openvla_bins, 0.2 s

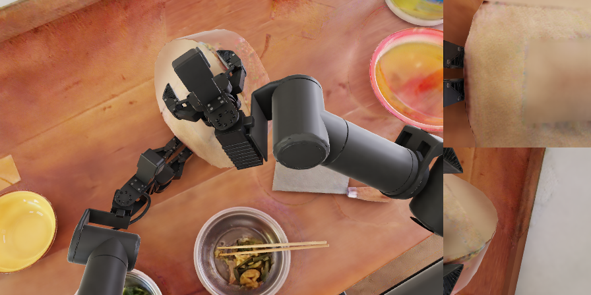R -52 -160 733, -35 -58 74, 83 -55 -4, 108. L -81 -17 933, 53 -59 61, 79 61 -10, 15. Camera 893, 0 -34 -94

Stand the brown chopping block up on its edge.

127 129 128 128 127 129 253 127 129 128 128 128 128 37
